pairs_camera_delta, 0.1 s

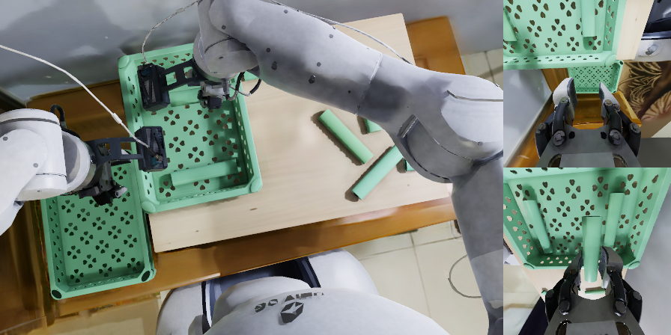R -86 -134 849, -24 20 95, -19 -97 16, 29. L -228 17 803, 18 13 98, 19 97 -16, 40. Camera 1153, 0 -15 -99

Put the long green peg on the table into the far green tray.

R: position x=-30 y=+6 z=+26 rotation rx=+0.1 ry=+0.4 rz=-0.3 grip=-29 | L: position x=-51 y=+2 z=-10 rotation rx=+0.9 ry=+1.2 rz=-0.6 grip=+1
